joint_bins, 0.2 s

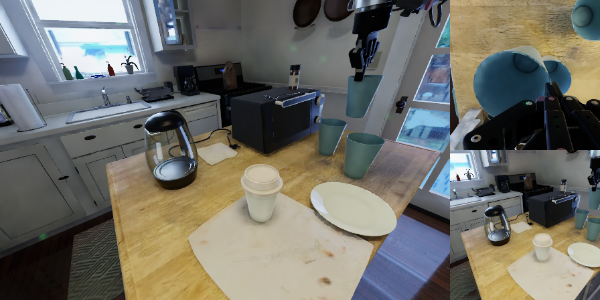R joints -17 11 -5 -105 -8 118 -14, 567 -253 279, -1 -14 -99, 6 99 -14, 2. Camera 376 410 353, 71 -53 -46, -62 -78 -7

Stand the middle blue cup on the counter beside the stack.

123 123 125 118 128 134 121 0
